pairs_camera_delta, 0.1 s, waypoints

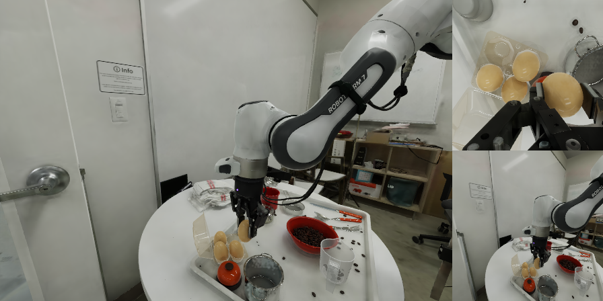R 56 220 507, -2 97 23, 57 21 -79, 43. Camera 480, 2 -97 -25

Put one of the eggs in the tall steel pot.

position x=+30 y=+1 z=-46 rotation rx=+0.4 ry=+18.6 rz=+4.0 grip=-40
